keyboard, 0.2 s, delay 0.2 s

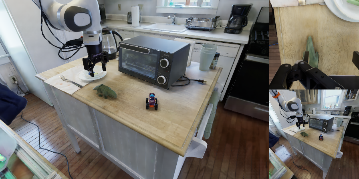R -200 340 672, -2 100 -2, 58 3 82, 80. Camera 431, -1 55 83, 100 2 0

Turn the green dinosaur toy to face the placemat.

> d6 f2 s13 x1
